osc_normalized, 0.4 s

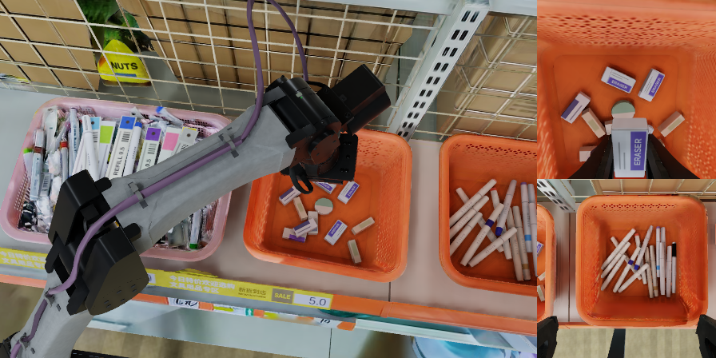R 272 -353 298, 46 1 -89, 1 -100 -1, 90. L 352 -62 128, 21 -19 -96, -4 -98 18, 19. Camera 53 -14 803, 37 5 -93, 13 -99 0

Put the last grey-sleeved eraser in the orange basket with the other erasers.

[0.000, 0.000, 0.000, 0.000, 0.000, 0.000, -1.00, -0.009, -0.015, -0.290, 0.106, 0.087, -0.024, 0.70]
